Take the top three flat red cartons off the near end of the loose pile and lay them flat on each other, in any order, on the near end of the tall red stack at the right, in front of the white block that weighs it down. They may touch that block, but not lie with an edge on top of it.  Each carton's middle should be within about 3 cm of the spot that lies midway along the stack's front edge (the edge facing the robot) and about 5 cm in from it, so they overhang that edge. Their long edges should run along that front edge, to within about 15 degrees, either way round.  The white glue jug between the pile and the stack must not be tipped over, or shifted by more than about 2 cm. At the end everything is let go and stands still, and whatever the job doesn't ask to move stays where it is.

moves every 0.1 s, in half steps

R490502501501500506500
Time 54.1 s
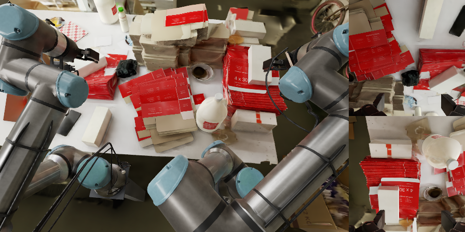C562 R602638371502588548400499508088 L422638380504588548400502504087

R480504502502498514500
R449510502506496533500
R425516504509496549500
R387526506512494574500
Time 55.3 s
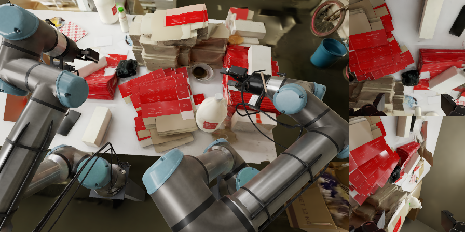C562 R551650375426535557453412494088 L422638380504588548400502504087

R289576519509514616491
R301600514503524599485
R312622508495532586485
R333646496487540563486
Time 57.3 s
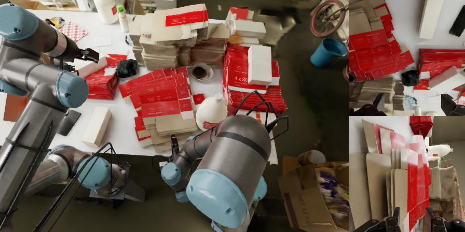C562 R506739341484534593496406534044 L422638380504588548400502504087

R505532472495504493500
R502516486
R501508494
R500504496
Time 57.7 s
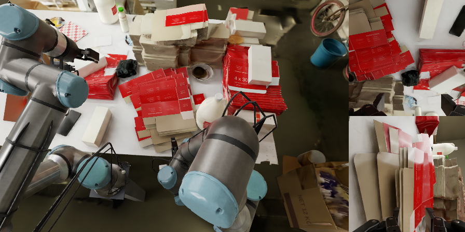C562 R506741338486536592495407535044 L422638380504588548400502504087

hold
hold
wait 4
R499516512
R498530522502500502500
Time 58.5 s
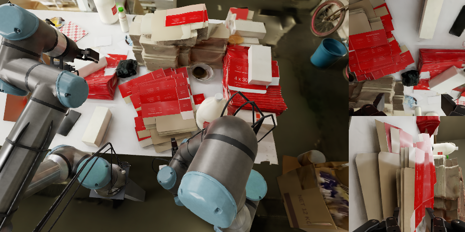C562 R507742338486536592494407536044 L422638380504588548400502504087

R494552534
R495568544
R494568554504500500500
R493564560
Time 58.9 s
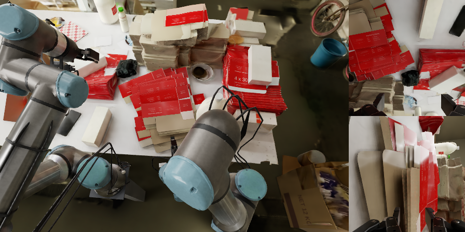C562 R506749343486535593495406535044 L422638380504588548400502504087

R493546566
R490530571
R490516571
R490506571
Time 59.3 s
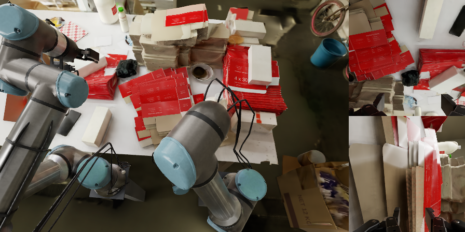C562 R505754350486534593495406534044 L422638380504588548400502504087

R491500567
R491496565
R491494565
R489494563
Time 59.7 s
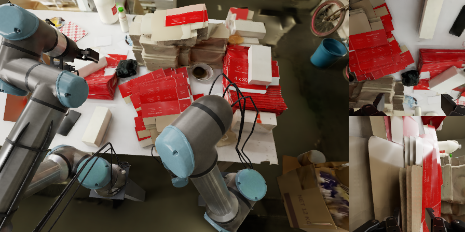C562 R504754359486534593495406534044 L422638380504588548400502504087

R489494561
R489494559
R493494544502500500478
R495492530504500500478
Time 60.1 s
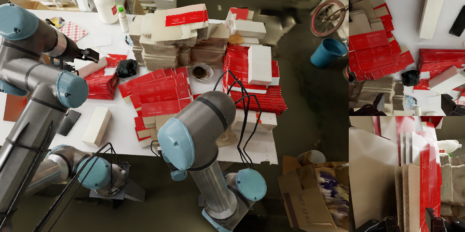C562 R502753365486534593495406534044 L422638380504588548400502504087

R496488518510500501460
R497484510516500504460
R493482505520500504468
R494478501522500504478
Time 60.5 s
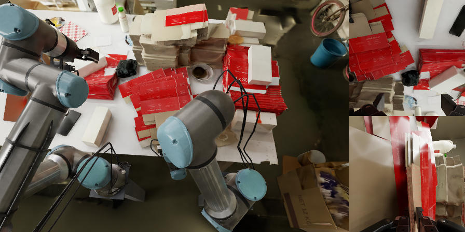C562 R502752367486529595496404529012 L422638380504588548400502504087

R490470499522500502487
R486464496520500502488
R482454496516500502490
R480446496514500502491
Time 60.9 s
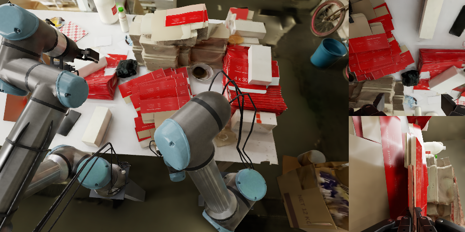C562 R500748367485521597497402521008 L422638380504588548400502504087

R482446496510500501492
R484448498508500503492
R488462499
R492474499
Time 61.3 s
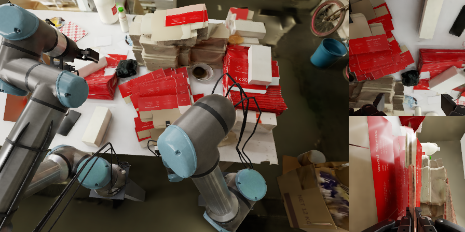C562 R499743367485518597497402518008 L422638380504588548400502504087

R496484500
R498490500
R498494500
R500496500
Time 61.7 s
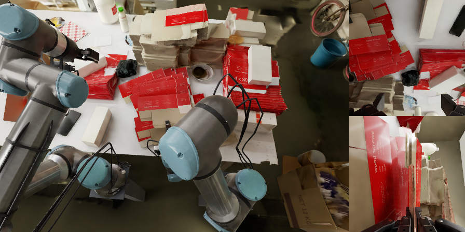C562 R498741366485517597498401517008 L422638380504588548400502504087

hold
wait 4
R498482502
R497462506498500498492
R495420510
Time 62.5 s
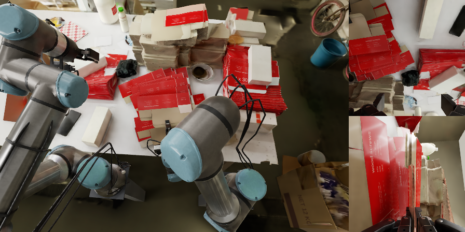C562 R498739367485517597498401517008 L422638380504588548400502504087

R493384513496502498492
R490340517
R488306521494502499492
R489282523494502499492
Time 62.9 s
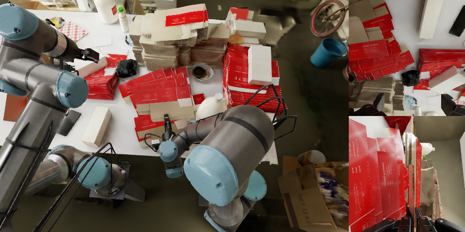C562 R497725368486518597497402518008 L422638380504588548400502504087

R489266523494502499492
R509262527494504499492
R527262533494504499492
R576288545494506499492
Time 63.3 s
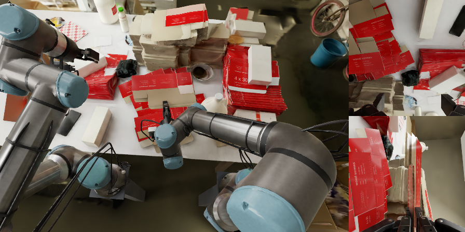C562 R497694372487521597497402521008 L422638380504588548400502504087

R617314555494506499492
R662364564494508499492
R694406568496508500492
R714446570496510500492
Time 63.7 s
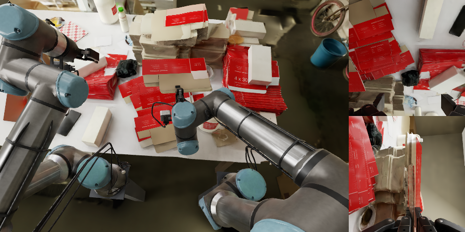C562 R511676379490523597498403523008 L422638380504588548400502504087

R726474569496510500492
R732490566496510500492
R734496564498510500492
R737500554498510500492
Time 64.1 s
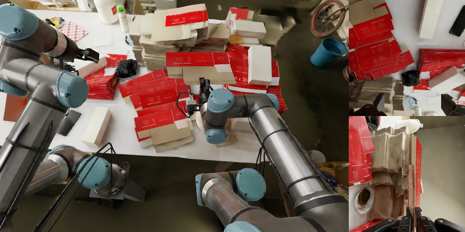C562 R538673388494525597499403525008 L422638380504588548400502504087

R740502547498510500492
R742504531498510500492
R744504517498510500492
R742506490500510500492
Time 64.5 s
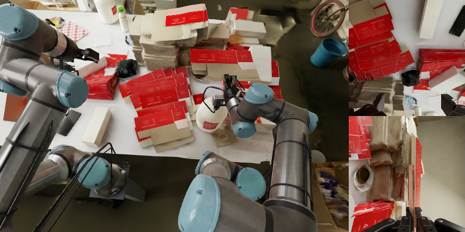C562 R571674394498526597499403526008 L422638380504588548400502504087

R743506470500510500492
R736512443502510500492
R730516423504510500492
R715540411506510503492
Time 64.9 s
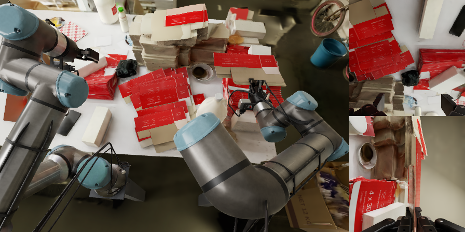C562 R599676389502527596499404527008 L422638380504588548400502504087

R701562407508510503492
R662596421510510503492
R628626436510508501492
R585646455510506501492
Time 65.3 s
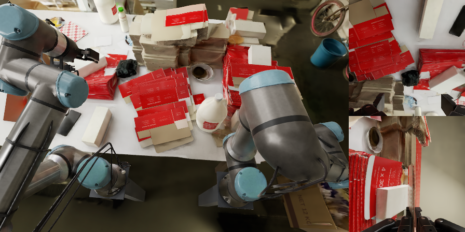C562 R620687380505525597501403525008 L422638380504588548400502504087

R549658471508504501492
R524656485506502501492
R509650491
R502636500504500500492
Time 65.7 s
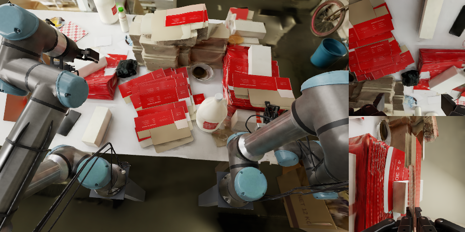C562 R625706377506522597501403522008 L422638380504588548400502504087

R499624508
R500604514
R500586518
R500560514
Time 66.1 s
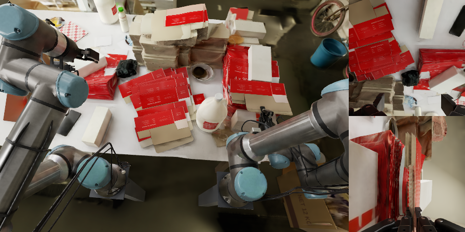C562 R625719378506521598501402521008 L422638380504588548400502504087

R501538510
R499522506
R500510504
R500506502
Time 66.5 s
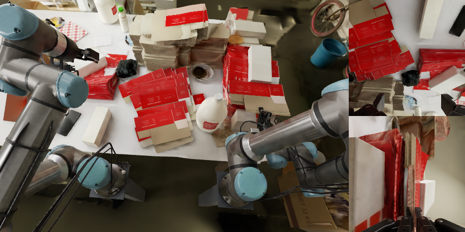C562 R625723379506521598501402521008 L422638380504588548400502504087

hold
hold
hold
hold
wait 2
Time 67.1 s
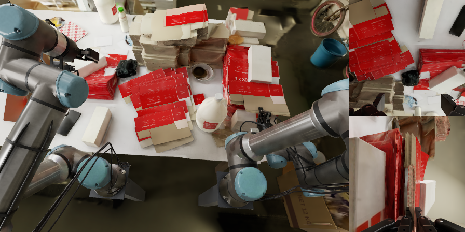C562 R625723379506521598501402521008 L422638380504588548400502504087

R500498500498500500540
R500496500496502502540
R500496500494502501540
R500496500494500501540
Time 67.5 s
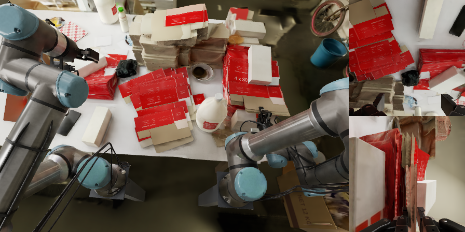C562 R625723379506523597502403523025 L422638380504588548400502504087

R499496492492498501530
R500494486492496501516
R502490466488492501500
R505488450484486500500
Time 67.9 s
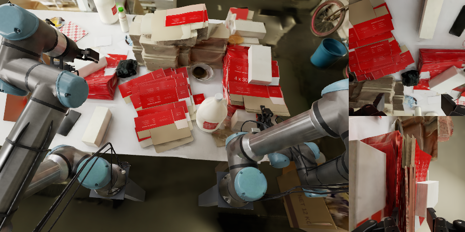C562 R625722378505527596502404527048 L422638380504588548400502504087

R513484433480482500500
R523480422478478500500
R526478424480478500500
R528480433482480500500
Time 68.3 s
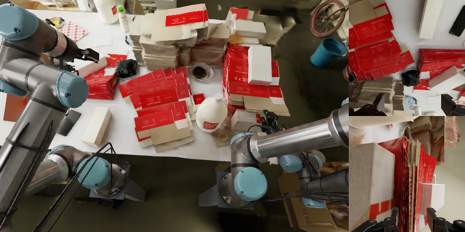C562 R627721369498536593499407536048 L422638380504588548400502504087

R521484452488486501500
R513490469492492499500
R508494483
R505496490
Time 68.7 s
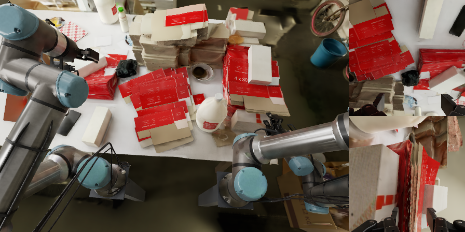C562 R629719365493539592498408539048 L422638380504588548400502504087

R502498496
hold
hold
hold
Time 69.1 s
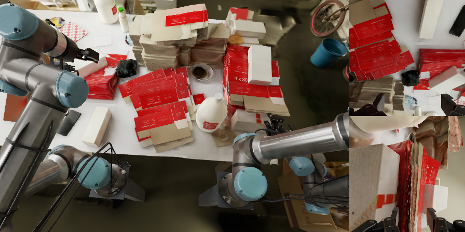C562 R629719364493540592497408540048 L422638380504588548400502504087

hold
hold
hold
hold
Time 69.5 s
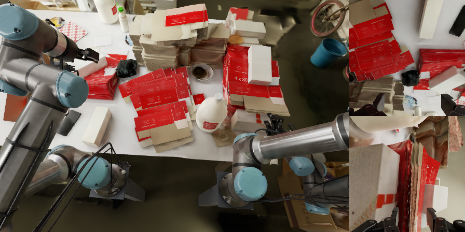C562 R629719364494540592497408540048 L422638380504588548400502504087

hold
hold
hold
hold
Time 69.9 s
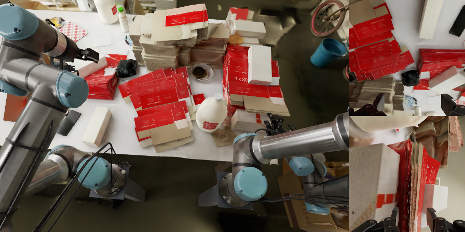C562 R629719365494540592497408540048 L422638380504588548400502504087

hold
hold
hold
hold
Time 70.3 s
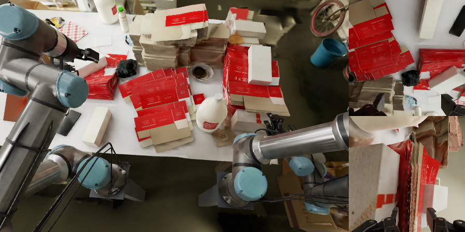C562 R629719365494540592497408540048 L422638380504588548400502504087

done
